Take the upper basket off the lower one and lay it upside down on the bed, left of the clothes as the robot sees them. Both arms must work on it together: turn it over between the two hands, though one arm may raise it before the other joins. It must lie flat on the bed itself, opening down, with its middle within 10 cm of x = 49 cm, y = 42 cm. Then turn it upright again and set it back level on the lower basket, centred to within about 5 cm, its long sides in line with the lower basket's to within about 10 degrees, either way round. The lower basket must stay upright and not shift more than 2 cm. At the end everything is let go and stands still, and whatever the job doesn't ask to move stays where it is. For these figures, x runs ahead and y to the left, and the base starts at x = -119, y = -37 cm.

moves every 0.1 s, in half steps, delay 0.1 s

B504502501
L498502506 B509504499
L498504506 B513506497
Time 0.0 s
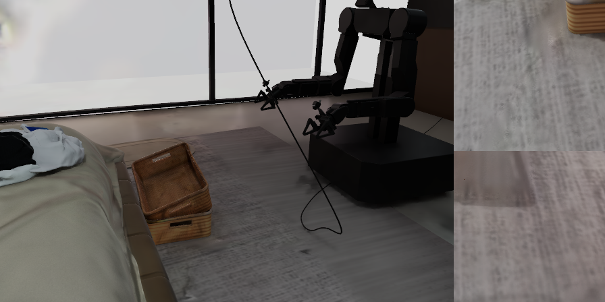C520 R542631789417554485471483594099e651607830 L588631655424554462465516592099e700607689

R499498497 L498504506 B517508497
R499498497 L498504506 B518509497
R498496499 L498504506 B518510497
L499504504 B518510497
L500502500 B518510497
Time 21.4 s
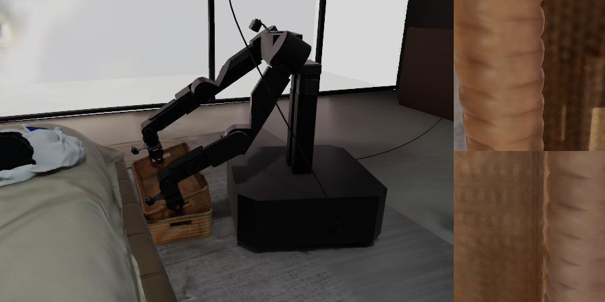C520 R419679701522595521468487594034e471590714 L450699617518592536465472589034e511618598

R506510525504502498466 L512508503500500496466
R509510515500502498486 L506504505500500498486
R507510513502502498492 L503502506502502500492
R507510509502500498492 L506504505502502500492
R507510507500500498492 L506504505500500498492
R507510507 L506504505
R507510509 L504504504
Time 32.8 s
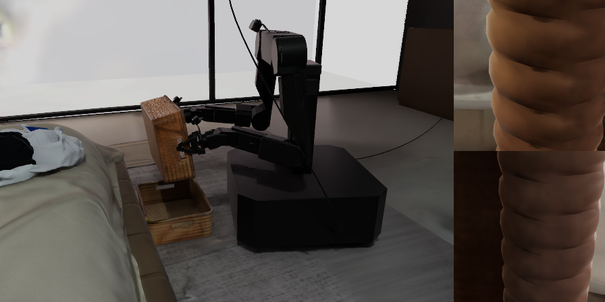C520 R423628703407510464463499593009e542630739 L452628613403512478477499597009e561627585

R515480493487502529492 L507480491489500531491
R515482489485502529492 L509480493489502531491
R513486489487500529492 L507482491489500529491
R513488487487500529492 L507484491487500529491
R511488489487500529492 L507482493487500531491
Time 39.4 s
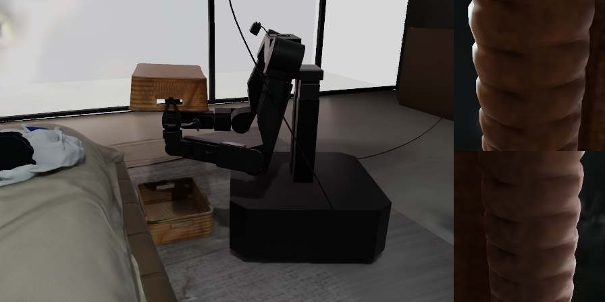C520 R439580695501400494488494599008e517626712 L451578601500400507488507599009e523627570

B503520487
B503520488
B502521488
B502521488
B502521488
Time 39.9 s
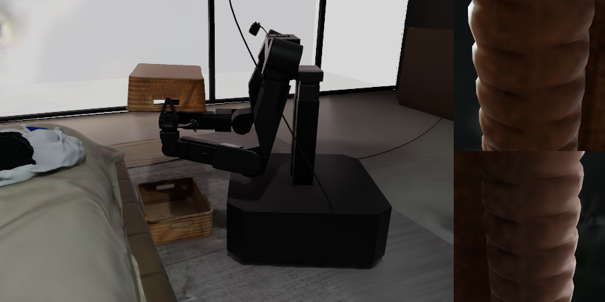C520 R440580693501400494492494599008e519626707 L448578599500400507492507599009e520627565

B502521488
B503521488
B503520488
B503520488
B503520488
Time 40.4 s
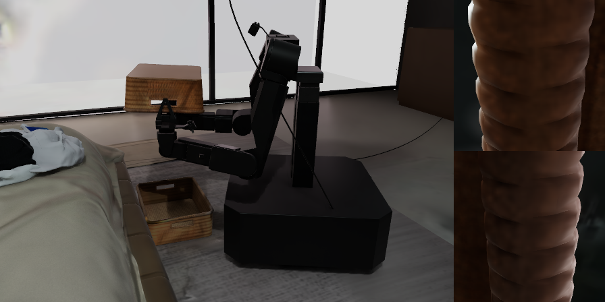C520 R441580691501400494495494600008e520626703 L446578597501400507495507600009e517627561

B502521487
B502521488
B502521488
B502521488
B502521488
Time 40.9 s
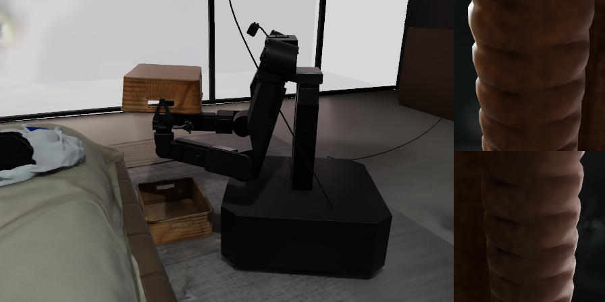C520 R441580689501400494498494600008e521626699 L444578595501400507497507600009e514627557

B503520487
B503520487
B502515491
B501511495
B501506497
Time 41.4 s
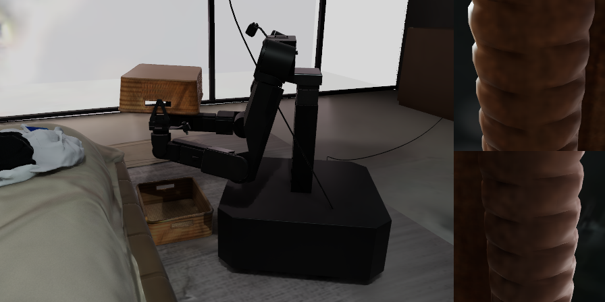C520 R442580688501400494500494600008e522626695 L442578593501400507500507600009e511627554

hold
hold
hold
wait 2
R500502500500500500527
R500502500500500500527
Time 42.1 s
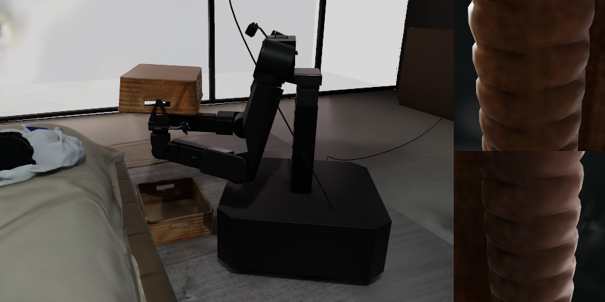C520 R442580688501400493501493600021e522626695 L442578595501400509502509600009e510627553

R500502500500500500522
R498506500 L498494484506496501492
R498506500 L498494486506496501492
R498506500 L499494490
R498506500 L499494492
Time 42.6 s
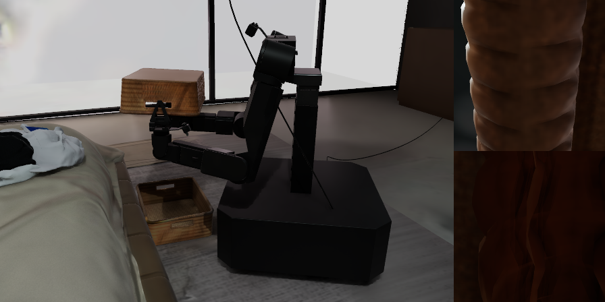C520 R442580688501400493501493600033e522627695 L442579595500400509502509600009e510627554

R498510502500500498521 L499474494514498500492
R498514502500500500521 L499474496512500500492
R498518502500500500512 L506478501507500505491
R500526502 L510488501501500508491e495524507
R499526504 L504474499511500506491e492530525
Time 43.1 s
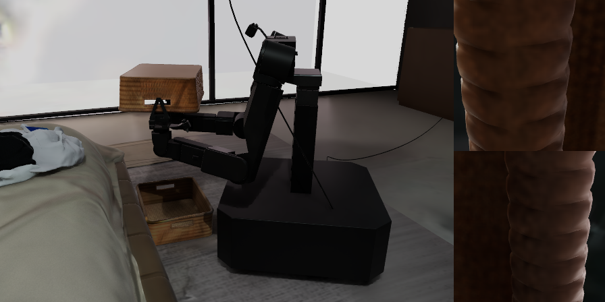C520 R442581688501400493501493600054e522628695 L441576594497400503501503600009e510629556

R501526504 L506476497513500506491
R501526504 L510480501511502508491
R501526504 L508488499503500508491
R499526504 L502494500
R499520506500500500511 L504474499507500505491
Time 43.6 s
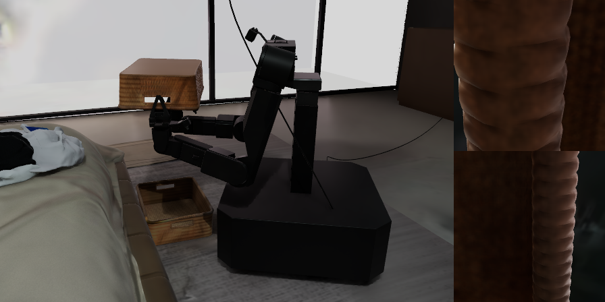C520 R442585688501400493501493600056e522632695 L441574594497400497501497600009e510633559

R499520506500500500511 L506472499505500507491
R499520506500500500506 L508476501505500509491
R499522504 L508484499501500508491e489522508
R499524504 L506494501
R501526504 L508496501501500506491
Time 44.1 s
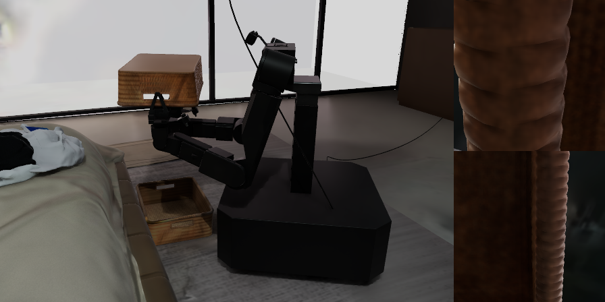C520 R442588688501400493501493600064e522634695 L441571594498400496501496600009e508635560

R499518508 L508476501507500505491
R499518508 L508474501507500507491
R499520508 L510474501505500509491
R499522506 L510482499501500508491
R499524506 L508494499
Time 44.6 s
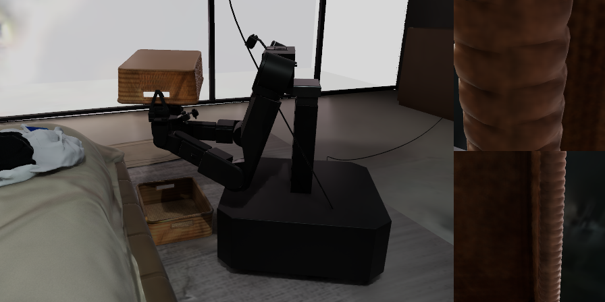C520 R442591688501400493501493600064e522638695 L441569594498400492502492600009e507638561

R499526506 L508496499501498506491
R499520508 L508488499501498506491
R499518508 L508486501501498508491
R499516506 L506488501
R499516506 L498462474500488502491
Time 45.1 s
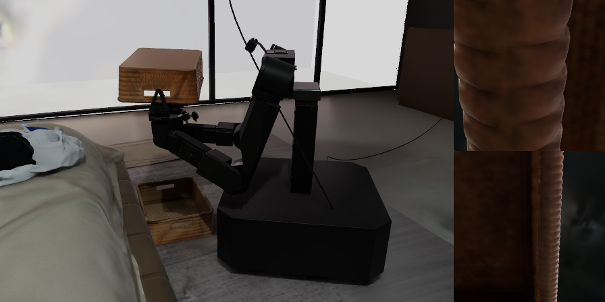C520 R442594688501400493500493600064e522640695 L442568594501400492502492600009e505641561

R499520506 L496474474500490500491
R499522506 L505490479503494506491
R499522504 L506512497e498520502
R499518506 L495486477500490498491
R499518506 L495486477500490498491
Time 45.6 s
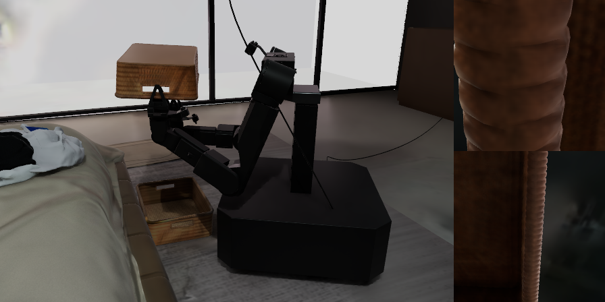C520 R442597688501400493500493600064e522643695 L440564589499400492494492600009e503642560

R499520504 L503492479501492504491
R499520504 L507504495
R499518504 L501510496
R499512504 L495498468498486500491
R499506504 L489482441498472500491
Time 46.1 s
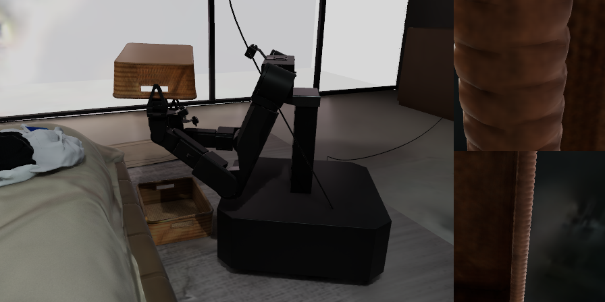C520 R442599688501400493500493600064e522646695 L440563585501400492487492599009e502643558

R499504504 L492480445498474500491
R499504504 L489478443498476502491
R499504504 L489482443498474500491
L488486449498478498491
L484488444498474498491
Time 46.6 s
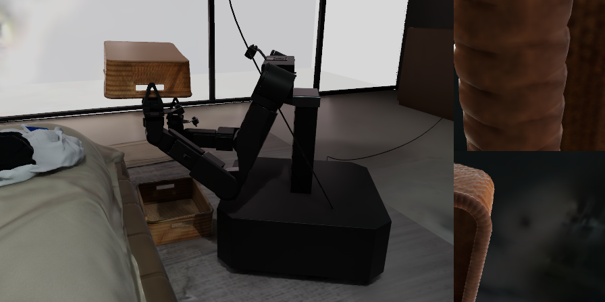C520 R442600688500400493501493600064e522646695 L439558571504400493468492594009e501642553

L481490440495472497491
L480492446497478496491
L483490442496474499491
L481490440498470498491e491490481
L482492448500476498491
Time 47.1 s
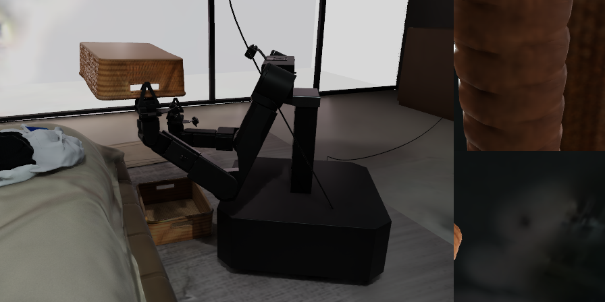C520 R442600689500400493501493600064e522646695 L437556559504400495449494586009e500639547

L481492438499474496491
L480490436497472496491
L482492444497476496491
L483490440497474496491
L483490438497470496491
